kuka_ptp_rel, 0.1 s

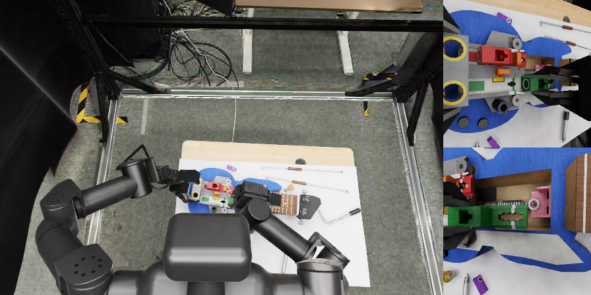R joints -9 -26 51 -111 -137 -59 -70, 307 -80 123, 3 28 -96, -99 11 0, 26. L joints -46 44 -88 -91 20 15 -37, 350 70 124, -7 -60 -79, -99 11 0, 88. Camera 59 -16 1364, 36 -1 -93, 3 -100 2

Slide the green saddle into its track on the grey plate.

R: PTP_REL {A1 -0.11, A2 0.11, A3 0.17, A4 0.05, A5 0.05, A6 -0.07, A7 -0.03}
R: GRIP(0.0)
L: GRIP(46.9)
